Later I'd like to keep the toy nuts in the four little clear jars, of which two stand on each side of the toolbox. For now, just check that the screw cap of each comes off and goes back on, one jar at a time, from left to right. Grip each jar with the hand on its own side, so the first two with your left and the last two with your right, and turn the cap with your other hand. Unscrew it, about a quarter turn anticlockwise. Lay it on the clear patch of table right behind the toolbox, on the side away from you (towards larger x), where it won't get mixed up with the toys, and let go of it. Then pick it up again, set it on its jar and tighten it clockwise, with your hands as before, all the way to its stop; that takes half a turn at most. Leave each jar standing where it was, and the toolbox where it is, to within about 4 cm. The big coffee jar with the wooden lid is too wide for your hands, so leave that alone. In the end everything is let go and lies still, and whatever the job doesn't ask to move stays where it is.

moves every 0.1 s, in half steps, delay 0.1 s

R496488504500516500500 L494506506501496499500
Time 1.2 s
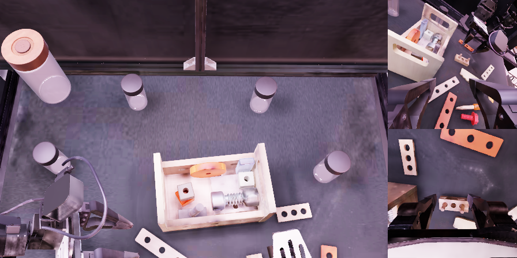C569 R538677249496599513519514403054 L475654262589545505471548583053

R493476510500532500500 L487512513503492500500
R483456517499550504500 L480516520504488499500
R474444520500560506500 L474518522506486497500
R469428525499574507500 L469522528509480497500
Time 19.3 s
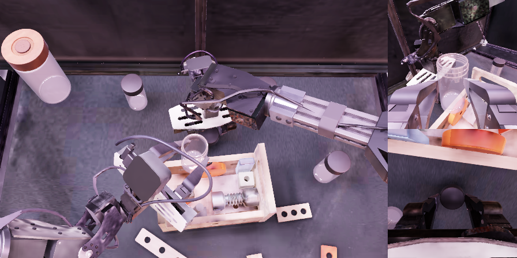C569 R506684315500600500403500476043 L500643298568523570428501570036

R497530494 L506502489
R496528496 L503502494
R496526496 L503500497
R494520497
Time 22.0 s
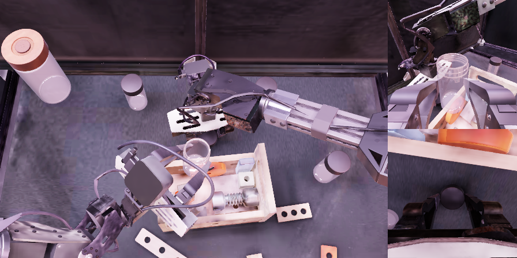C569 R506689315502600499403502475051 L500643296569523568430500571036

hold
R500494503
R501496504
R501496504
R500482506500500503500
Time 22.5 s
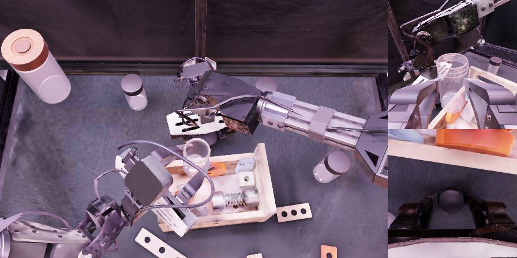C569 R506689314502600499403502475052 L500643296569523568430500571036

R500468508501500504500
R498460510503502506500
R496450513506502509500
R494444514507502510500
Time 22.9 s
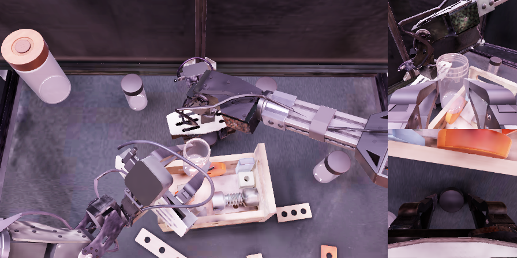C569 R506687314502600499403501474052 L500643296569523568430500571036

R494444514507502510500
R497460511506502509500
R500470511503502506500
R501478510
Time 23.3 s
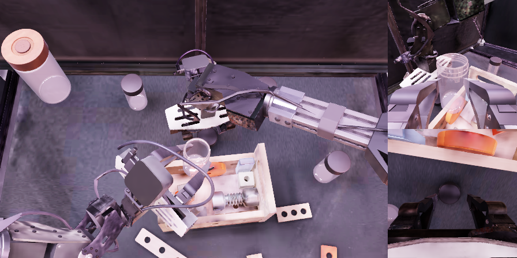C569 R504682315498600501403498474052 L500643296569523568430500571036

R503480509
R501480510
R501482510
R500484508
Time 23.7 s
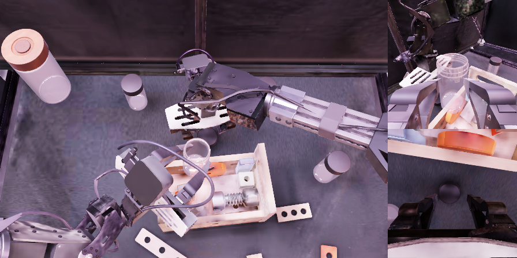C569 R505681315498600501403498475052 L500643296569523568430500571036

R500488506
R500494503
hold
hold
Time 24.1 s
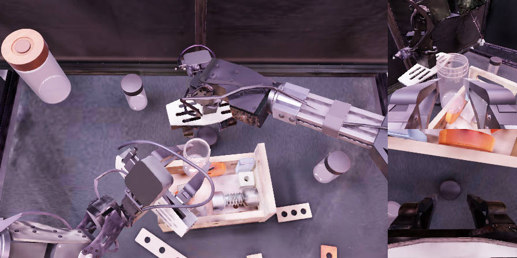C569 R505680316497600501403497475052 L500643296569523568430500571036

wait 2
R503512497500500497500
R506526494499500496500
R507536493497498494500
R510546490494498491500
R511550489494498489500
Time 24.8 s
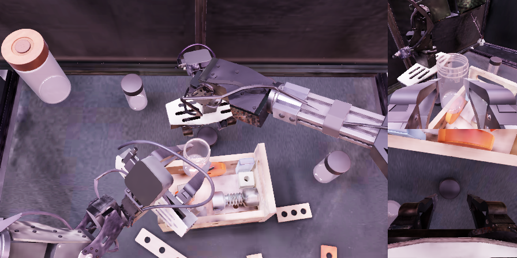C569 R504680316496600502403497475052 L500643296569523568430500571036

R514552489494500489500
R511542492496500490500
R510536493496500493500
R507532493497500494500
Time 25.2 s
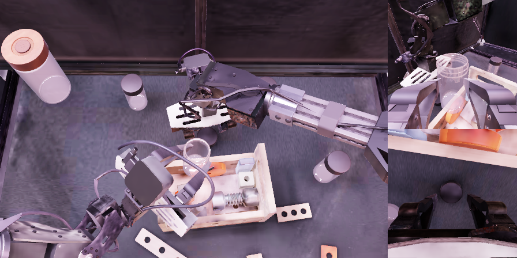C569 R505683316499600500403499475052 L500643296569523568430500571036

R507530493497500494500
R507530493497500494500
R509530492496500493500
R507524493497500494500
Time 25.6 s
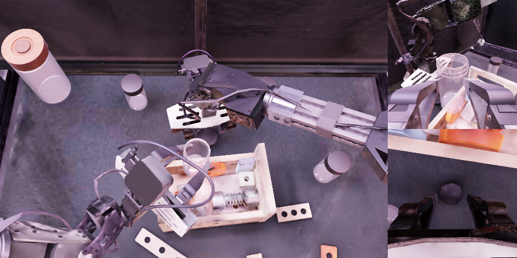C569 R506685316500600500403500475052 L500643296569523568430500571036

R506514494
R504508499
R503506497
R501504499
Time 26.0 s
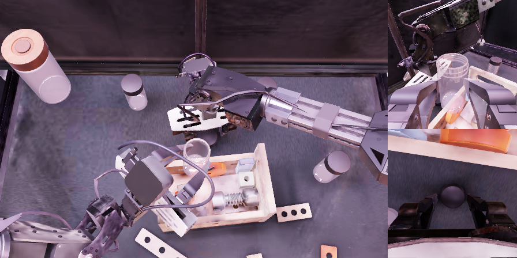C569 R506686315501600499403501475052 L500643296569523568430500571036

hold
hold
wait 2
R501500499500500500460
R501500499500500500460
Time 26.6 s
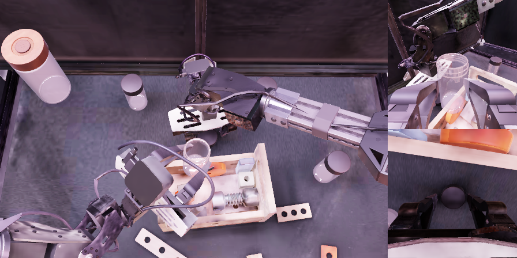C569 R506687315501600499403501475047 L500643296569523568430500571036

R499500499500500500460
R497496500500500500460
R497498500500498500460
R497488500
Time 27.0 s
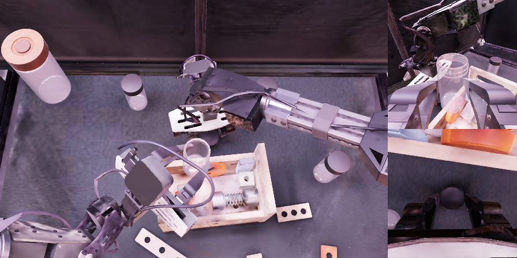C569 R507687315502600499403502475043 L500643296569523568430500571036

R497478503
R500458500503504503490 L500500503
R504438501504506507490 L499500507
R510406504507510510490 L497504514
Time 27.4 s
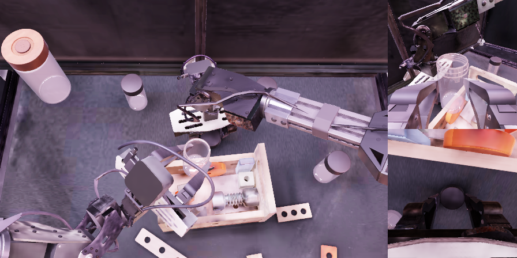C569 R508686315503600498403503476043 L501643296569523568430500571036

R521388504507512510490 L496504521503500500490
R531370509507514510490 L493504532
R539358515506516509490 L493510538
R541350522504518510490 L492514547503498503490
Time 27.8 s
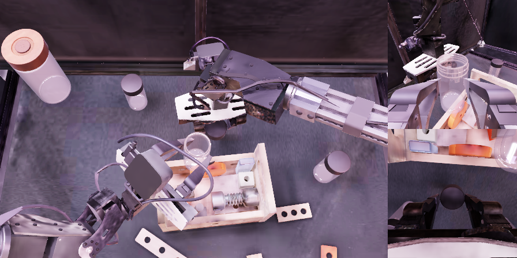C569 R511666314498600502401499484043 L501642300570522568430500572036

R538346522503516509490 L494516554
R521348519503512509490 L501520561
R510356510501510507490 L508524565
R496386501500508506490 L514528560500498503490
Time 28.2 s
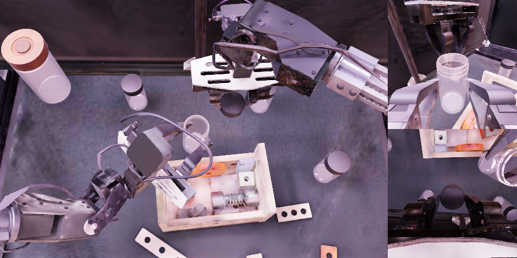C569 R516646317497600502400497492043 L500645308569522569430499571036

R487412496499506504490 L516530551
R473454490 L524528541496500501490
R465486487496500499490 L526524538
R458506485494498497490 L525514534
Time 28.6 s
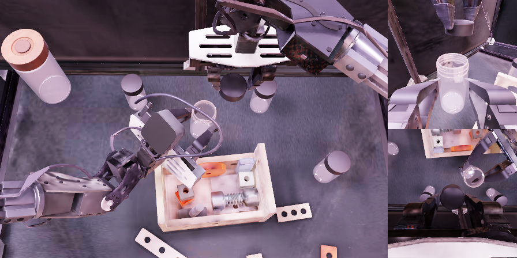C569 R513633317496600501400496496043 L505650317569524568430499571036

R459518487494498497490 L522504531
R473520493 L513500521
R486518497 L504500510
R493508499 L500498506
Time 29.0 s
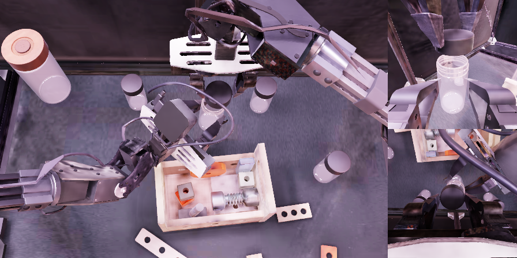C569 R508636315498600499400498496043 L507651320569524568430499571036

R496506496 L499498507
R499502496 L499496507
R499498496 L499500504
R499498496 L499498504
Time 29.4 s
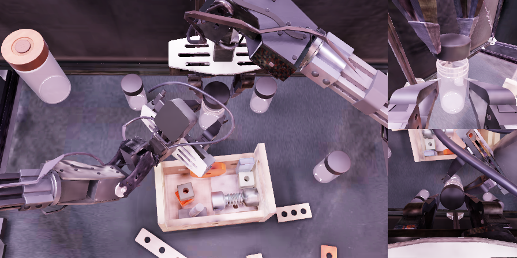C569 R508637315497600499400497496043 L508651321569524568430499571036

R499500496
R499498496
hold
hold
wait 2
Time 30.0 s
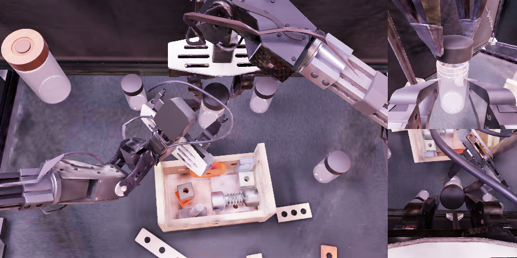C569 R508638315497600498400497496043 L507651321569524569430499571036

R500496500
hold
R503500497499500501506
R506504494
R503506497
R503508500
R503516500
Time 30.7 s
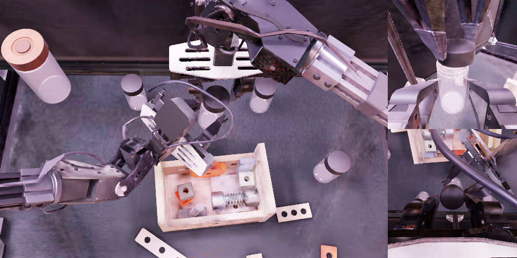C569 R508639314497600498400497496043 L507651321569524569430499571036

R503520500 L499496501
R499526499 L499496501
R497528503 L499496504
R499524501 L496498504
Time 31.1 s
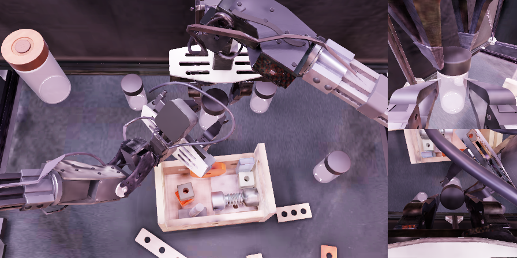C569 R507642314496600498400496496043 L508651321569524568430499571036

R499522501 L497500503
R500516500499508499500
R501514499497516497500
R501514499497528497500
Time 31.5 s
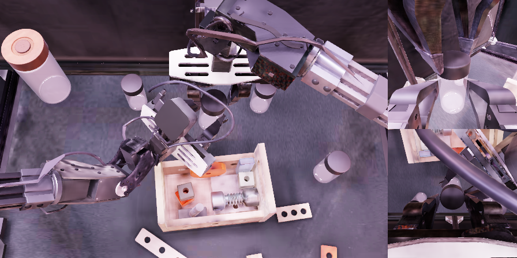C569 R507643315495600499400495500043 L508652321569525568429499571036

R501512499497538497500 L500496500
R501512499496552496500 L500496500
R501512499494562497500 L499496501
R503510497493576496500
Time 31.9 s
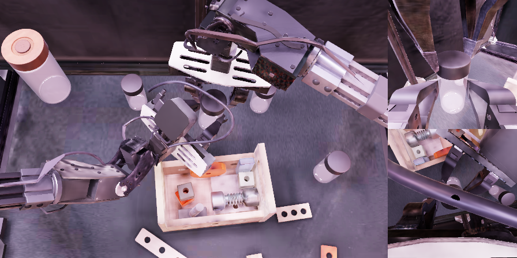C569 R507643315495600499405496531043 L507652321569524569430499571036

R503504497493584496500
R504504499493588496500 L500496500
R501500499494590497500
R500496497494590497500
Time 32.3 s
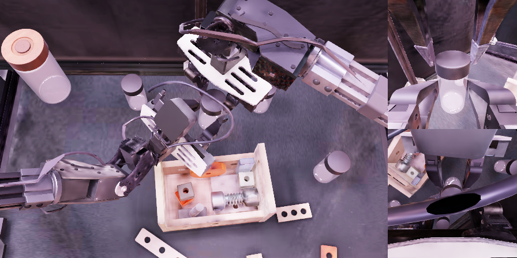C569 R506643315495600499432498573043 L507651321569524569430499571036

R500492497494590497500
R501490499494588497500
R501492499494588497500 L500504500
R503486500496556499500 L500510500
